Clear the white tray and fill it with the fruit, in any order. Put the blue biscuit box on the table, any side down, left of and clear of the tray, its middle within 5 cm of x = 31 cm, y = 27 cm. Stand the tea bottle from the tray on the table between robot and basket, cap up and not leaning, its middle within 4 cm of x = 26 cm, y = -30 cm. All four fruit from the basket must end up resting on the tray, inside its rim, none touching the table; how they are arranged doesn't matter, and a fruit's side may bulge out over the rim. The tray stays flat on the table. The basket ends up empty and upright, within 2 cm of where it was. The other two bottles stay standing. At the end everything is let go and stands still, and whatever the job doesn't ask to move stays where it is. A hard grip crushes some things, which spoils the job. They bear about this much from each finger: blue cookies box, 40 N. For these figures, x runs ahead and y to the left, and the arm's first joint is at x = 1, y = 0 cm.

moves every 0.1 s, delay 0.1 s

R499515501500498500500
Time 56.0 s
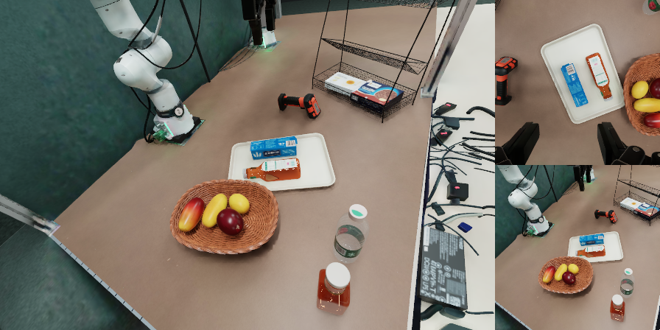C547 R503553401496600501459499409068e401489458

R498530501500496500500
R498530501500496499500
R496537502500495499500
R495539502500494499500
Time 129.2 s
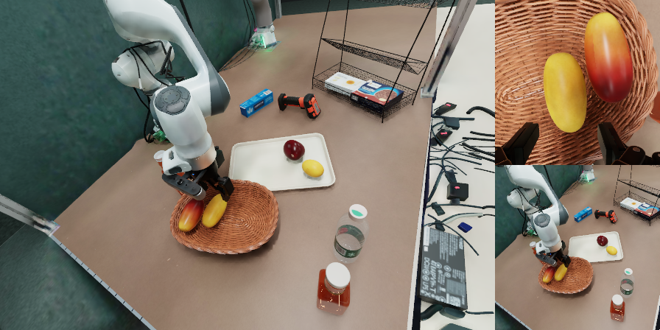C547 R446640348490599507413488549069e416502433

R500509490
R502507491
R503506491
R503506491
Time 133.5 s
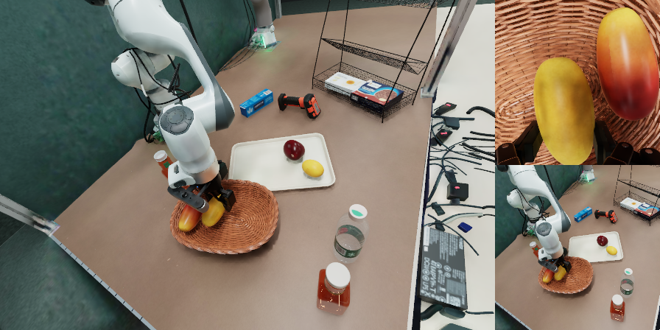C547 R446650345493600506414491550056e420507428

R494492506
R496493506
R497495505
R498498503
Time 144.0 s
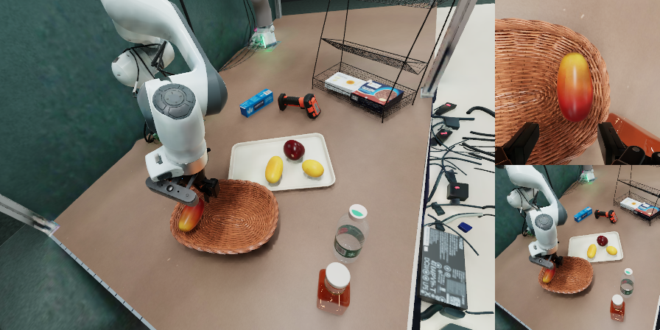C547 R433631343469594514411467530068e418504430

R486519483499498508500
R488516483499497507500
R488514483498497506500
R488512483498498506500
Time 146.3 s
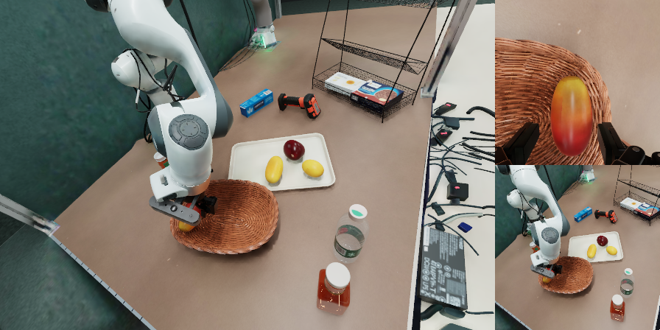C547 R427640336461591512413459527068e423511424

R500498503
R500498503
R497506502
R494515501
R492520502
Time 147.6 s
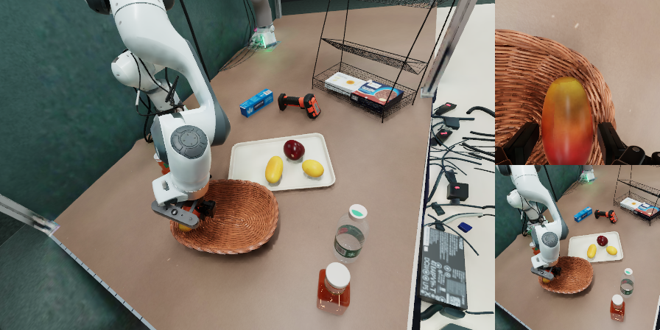C547 R423648338460591511413459528068e424513423

R499509500501501499460
R499508500501501499460
R499508500501501499460
R499502500501501499460
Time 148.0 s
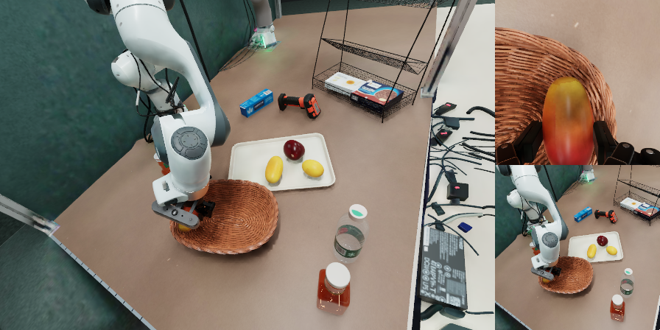C547 R423648339460591511413459528057e424513423

R499496500501501499460
R499488501
R500480501
R500480501
R500482502
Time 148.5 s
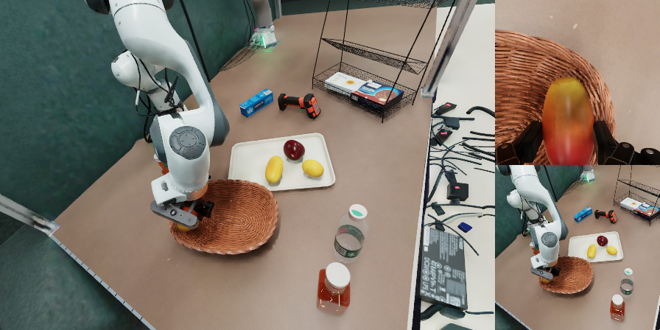C547 R422647338461591511413459528057e424512423

R500486502
R500490503
R501493502
R500495501
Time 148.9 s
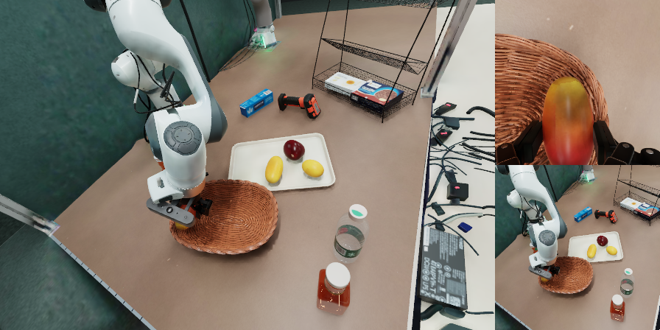C547 R422644338461591512413459529057e423511424

R500497500
hold
hold
hold
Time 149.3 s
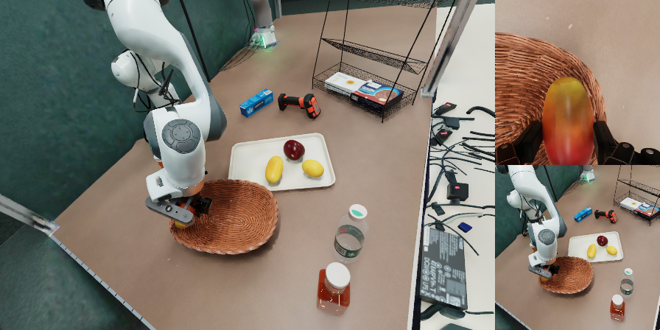C547 R422643339461591513413459529057e422510424

hold
R500485499500499498490
R501470500499498496490
R510454510498497492490
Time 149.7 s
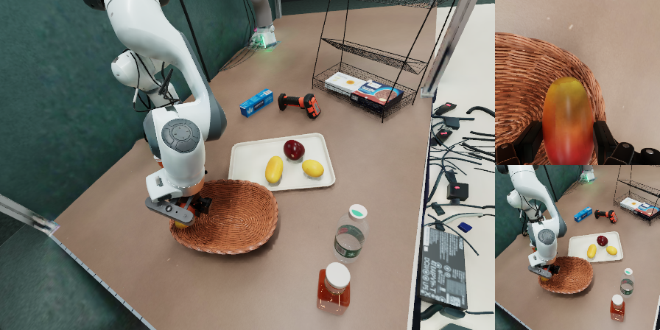C547 R422642339462592512413460528057e421509425

R519444523497497489490
R526457537498497488490
R530475547498497489490
R530492551499497490490
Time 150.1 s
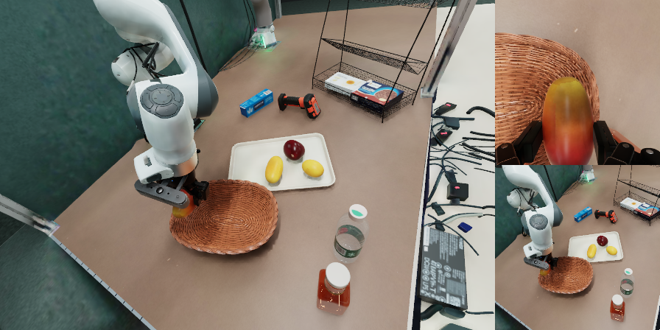C547 R428628341470595509409468526057e415502432

R523503539498498493490
R525508536497500493490
R527508535497500493490
R531507538497500492490
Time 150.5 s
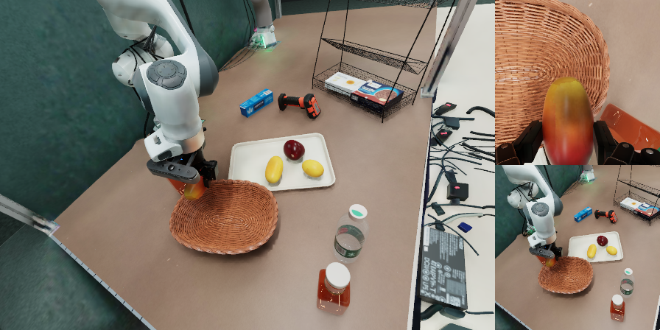C547 R435627353476597508406474522057e409496439

R526505532497501493490
R528503534497501492490
R530502535497501491490
R533503539497501490490
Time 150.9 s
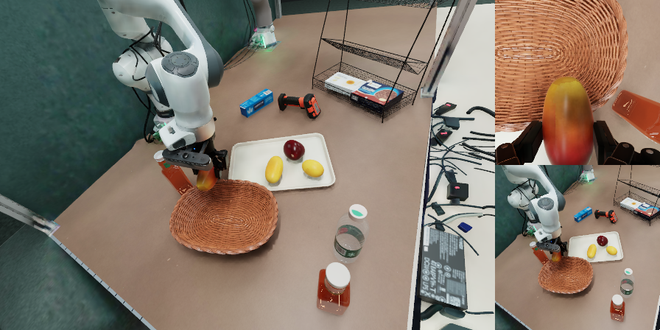C547 R443628361480598506404479519057e407494443

R528502533498502491490
R529502536498502491490
R531502537498503490490
R535503541498503489490
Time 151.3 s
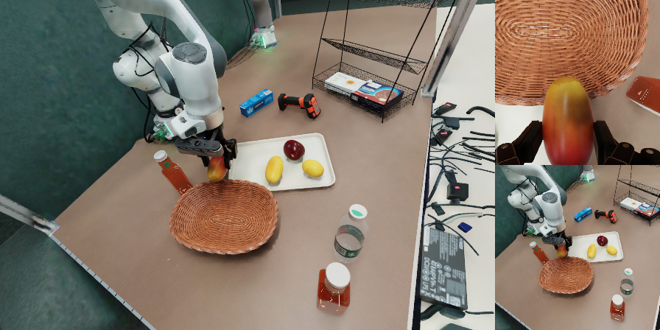C547 R450629370485599504403484517057e404492447

R529502535499503490490
R529502536499502490490
R530502537499502490490
R534502540499502489490
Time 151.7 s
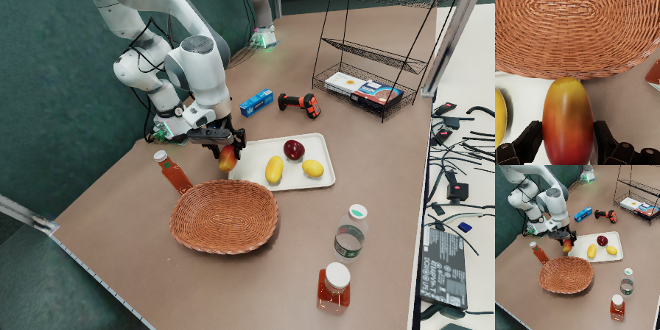C547 R458631379491600502402491515057e402491450

R528501534499503491490
R528505535499503491490
R528510535499503490490
R530514537499503489490
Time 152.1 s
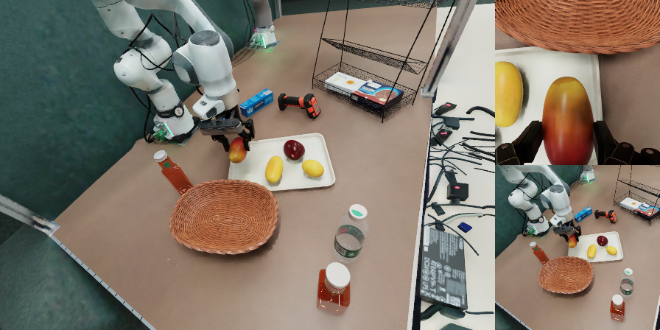C547 R466632388498600500401498513057e401490452

R525523532499503490490
R518527524499503491490
R511529514500503493490
R508530507500502495490
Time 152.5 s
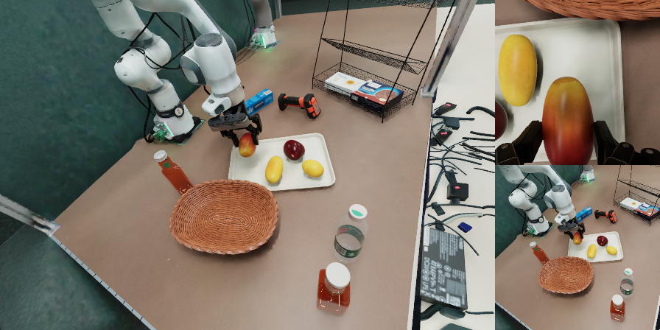C547 R473637397506600499401506512057e403490453

R506523501499502497490
R505522499499502497490
R505519499499502497490
R505518499500502497490
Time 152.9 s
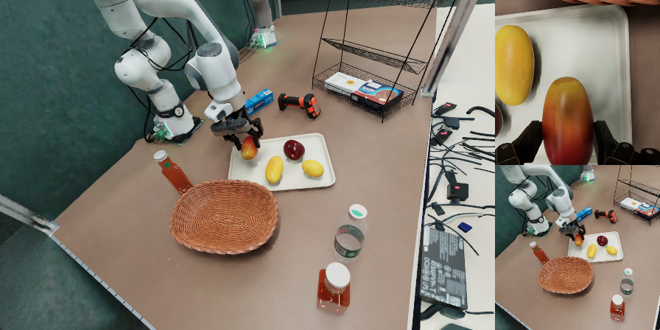C547 R474643399509600499401509512057e407492452

R503518499499502498490
R503517499499502498490
R503517498499503498490
R502517498499503498490
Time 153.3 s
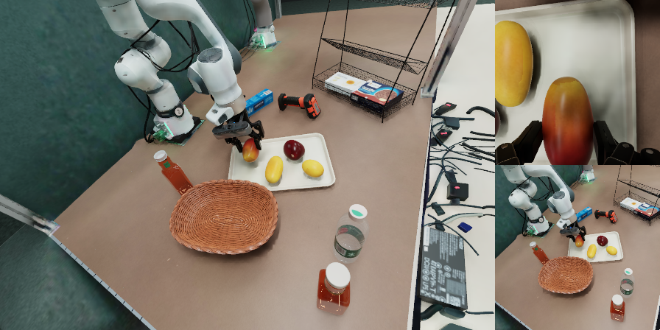C547 R474646399510600499401510511057e410493451

R501515497499503498490
R501512497499503498490
R500509497500503499490
R500507496
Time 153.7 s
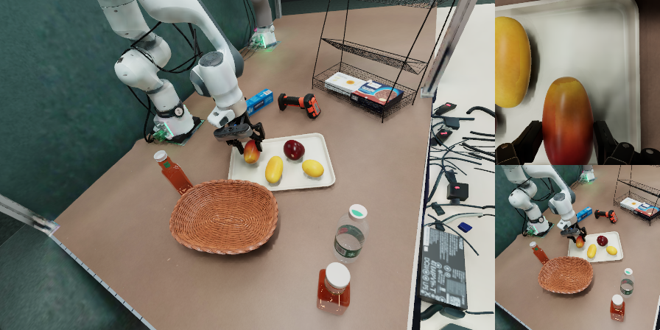C547 R475648399511599499401511511057e412494451

R500506496500503499490
R501506496
R501506497
R501505497
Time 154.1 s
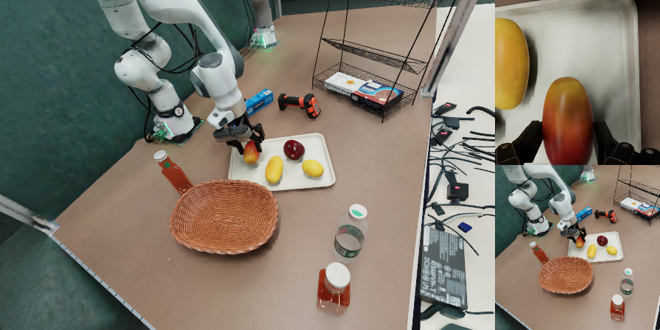C547 R475649399511599499401511513057e412494450

R501503498
R502501499
R502499499
R502498499
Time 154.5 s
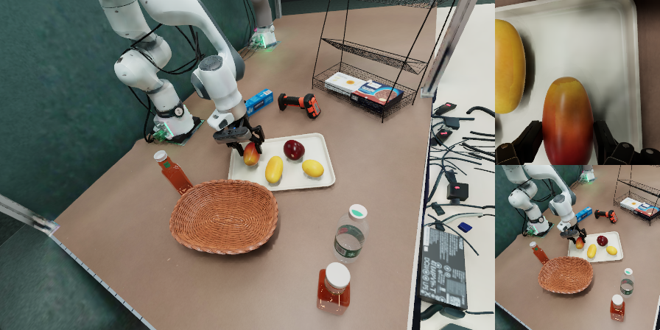C547 R474650399511599499402511514057e414494450

R502498500
R501499500
hold
hold
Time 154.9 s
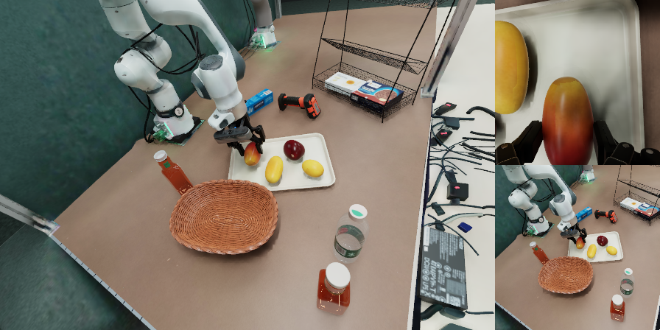C547 R475650398512599499402512514057e414494450

hold
R499500501500500500514
R499499501500500500512
R499499501500500500512
R499499501500500500510
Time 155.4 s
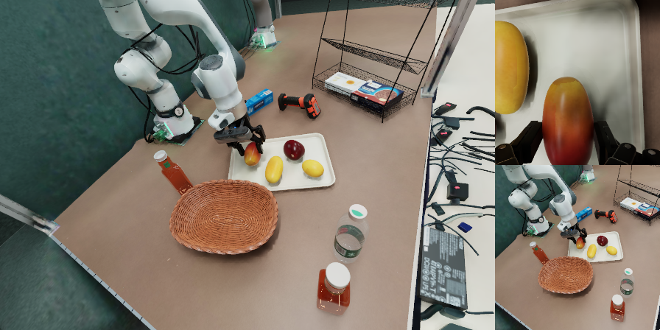C547 R475650398512599499402512514064e414494450

R497491503
R494484504
R495472503
R496461502
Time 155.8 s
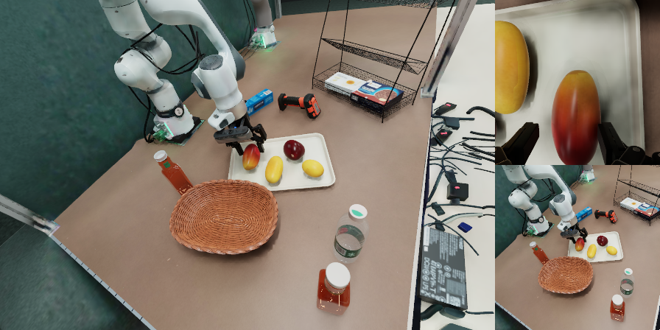C547 R475649398511599499402512514069e413494450

R496445502
R496433503
R495431504
R494433504
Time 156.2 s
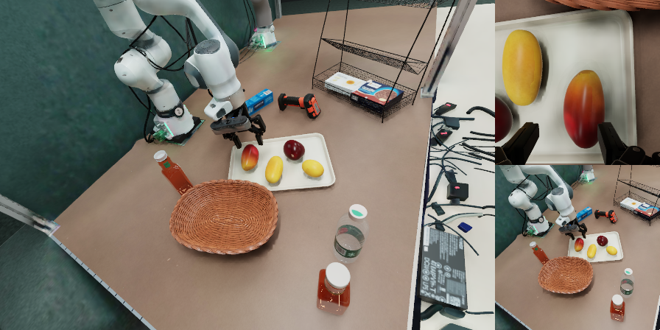C547 R476637398511599499401511513069e403491454

R492453503
R490472501
R490488500
R490497499
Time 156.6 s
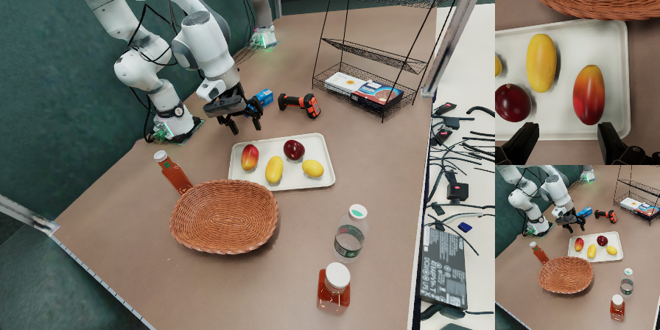C547 R477623399513599500402513513069e392488459

R490500499
R490500499
R492499500
R494498500
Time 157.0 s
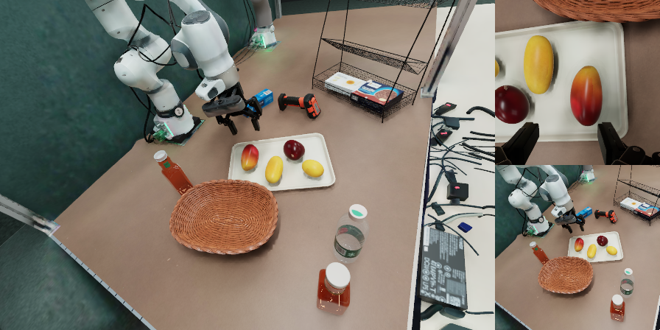C547 R475623398512599499402512514069e391488459

R497497501
R498496501
R499496502
R500497502
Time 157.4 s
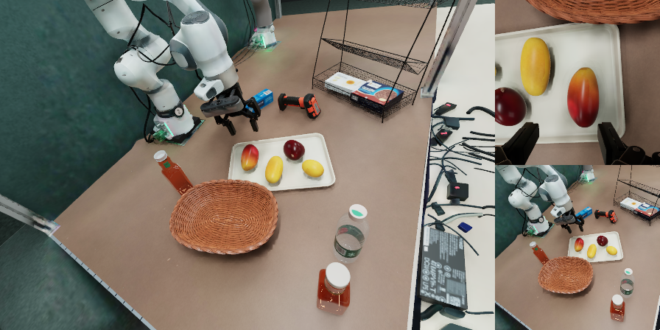C547 R474623398511599498402511514069e390488459

hold
hold
hold
hold
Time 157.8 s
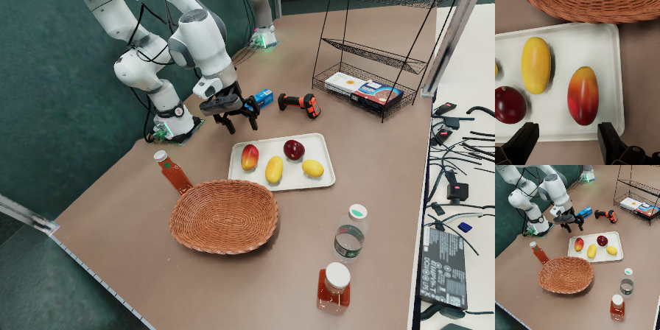C547 R474622399512599498402512514069e389488460

hold
hold
hold
hold
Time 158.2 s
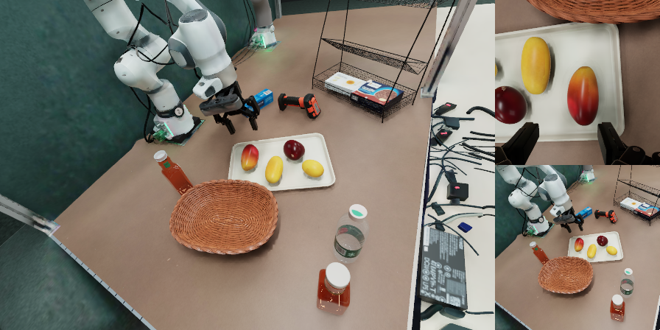C547 R474622399512599498402512514069e389488460

hold
hold
hold
hold
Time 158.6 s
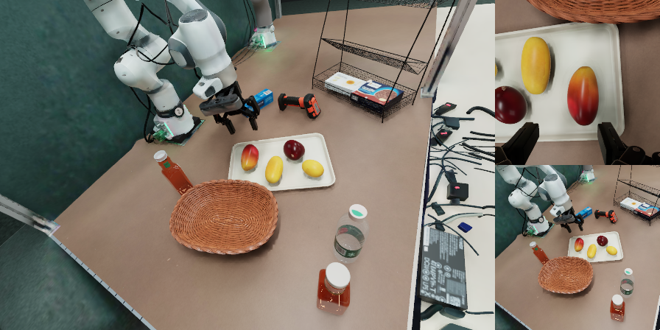C547 R474622399512599498402512514069e389488460

hold
hold
hold
hold
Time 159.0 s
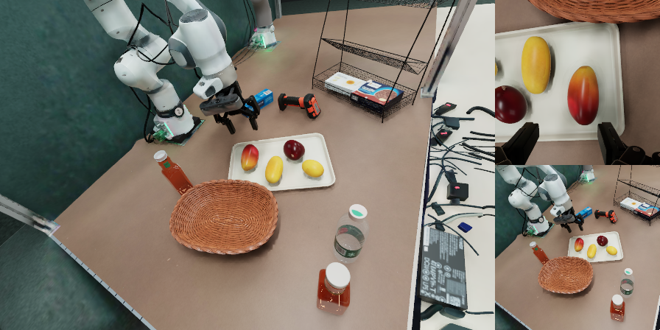C547 R474622399512599499402512514069e389488460

done
